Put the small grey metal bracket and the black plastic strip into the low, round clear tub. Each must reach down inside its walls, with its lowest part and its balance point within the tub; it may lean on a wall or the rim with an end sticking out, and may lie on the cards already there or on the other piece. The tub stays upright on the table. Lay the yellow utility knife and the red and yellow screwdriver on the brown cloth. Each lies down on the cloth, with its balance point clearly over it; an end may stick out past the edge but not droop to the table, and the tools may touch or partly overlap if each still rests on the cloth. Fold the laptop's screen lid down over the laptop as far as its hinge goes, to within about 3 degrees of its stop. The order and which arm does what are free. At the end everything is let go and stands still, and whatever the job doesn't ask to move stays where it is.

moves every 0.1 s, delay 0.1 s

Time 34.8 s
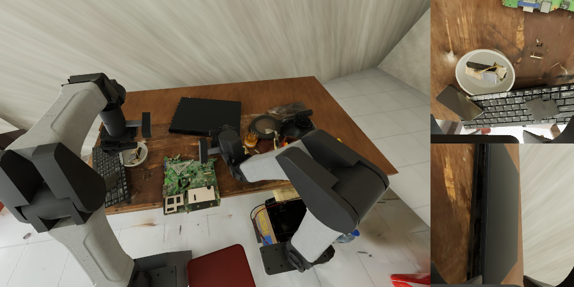C556 R510628352471536588504408539057 L407617321480598496524501403058

R494451494500505501500
R501475495498504499500
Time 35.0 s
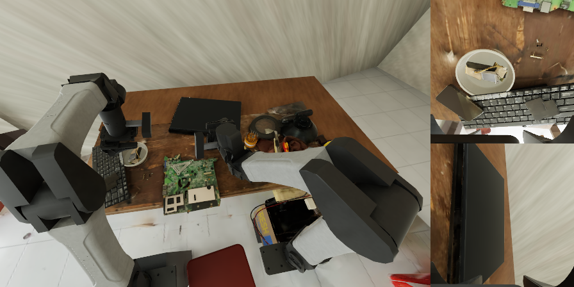C556 R507617352470533590507407536057 L407617321480598496524501403058

R505490496496504498500
R506491497497504499500
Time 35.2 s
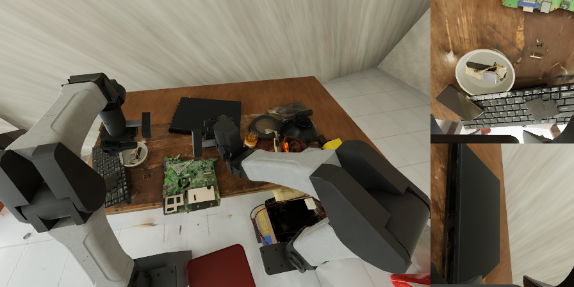C556 R507615351471534589506407537057 L407617321480598496524501403058

R504486499499504501500
R503482500501504502500
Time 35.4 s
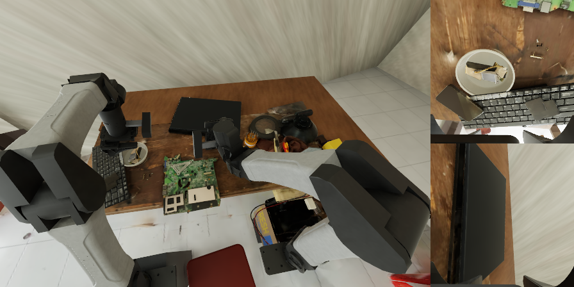C556 R508617350472537589504408539057 L407617321480598496524501403058

R502480501502503502500
R501480501503502503500
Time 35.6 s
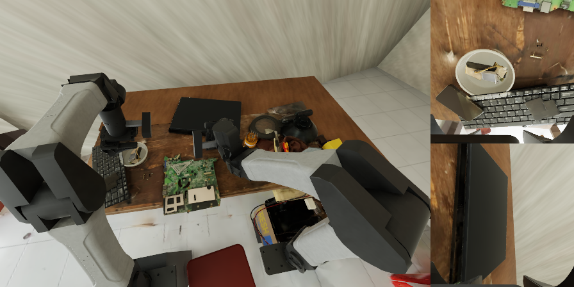C556 R508617350473538589504409540057 L407617321480598496524501403058

R500484500503501502500
R499492500
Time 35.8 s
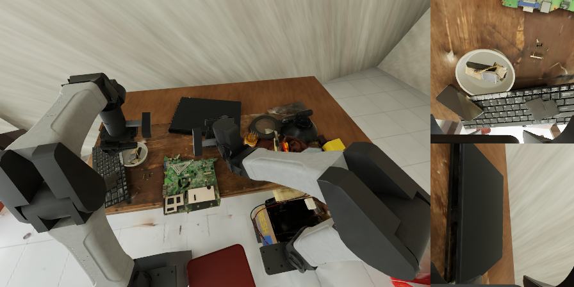C556 R508614351474536590506408539057 L407617321480598496524501403058

hold
R499503499
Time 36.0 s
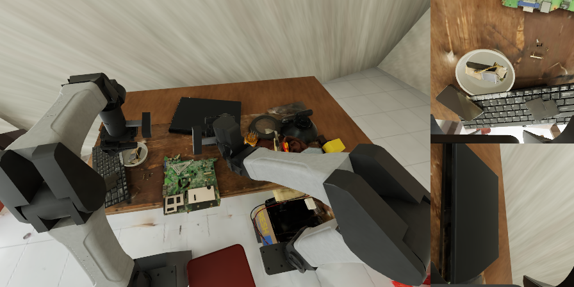C556 R508612351474534590507407537057 L407617321480598496524501403058

R500503500
R500502500
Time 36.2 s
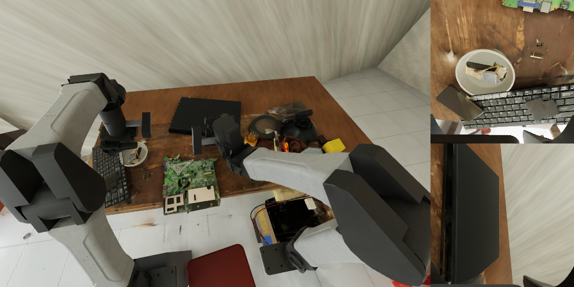C556 R508612350474535590507408537057 L407617321480598496524501403058

R500502500
R500502500
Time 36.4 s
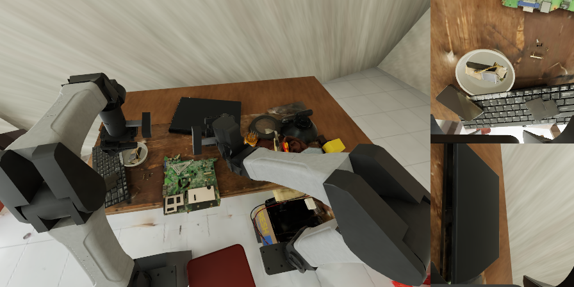C556 R508612350474535590507408538057 L407617321480598496524501403058

R500502500
hold
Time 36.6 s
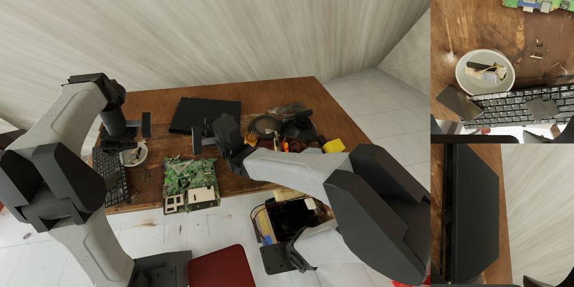C556 R508612350474535590507408538057 L407617321480598496524501403058

hold
hold
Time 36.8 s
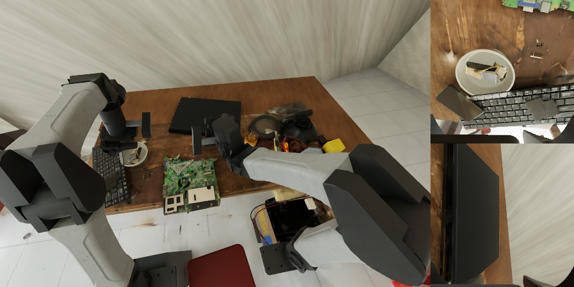C556 R508612350474535590507408538057 L407617321480598496524501403058

hold
hold
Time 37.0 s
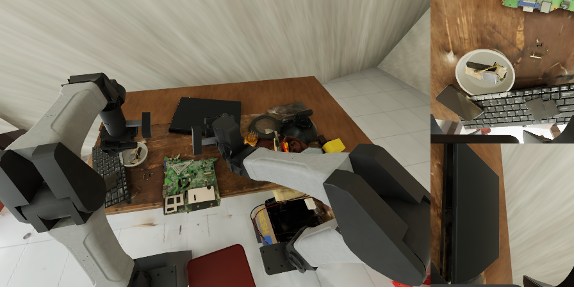C556 R508612350474535590507408538057 L407617321480598496524501403058

hold
hold
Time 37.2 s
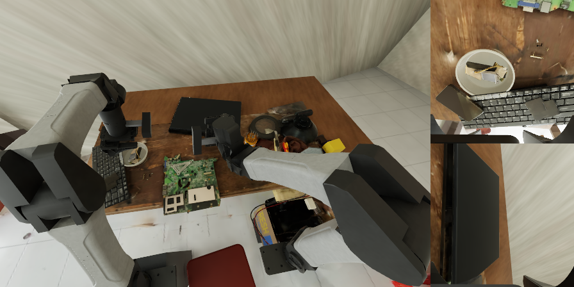C556 R508612350474535590507408538057 L407617321480598496524501403058

hold
hold
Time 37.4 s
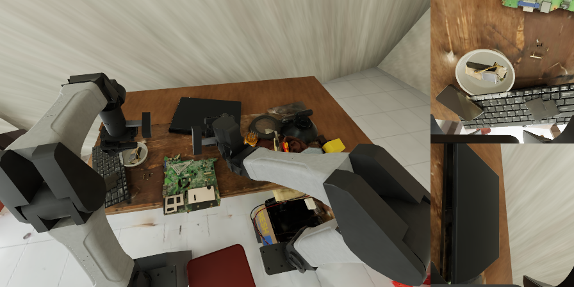C556 R508612350474535590507408538057 L407617321480598496524501403058

done
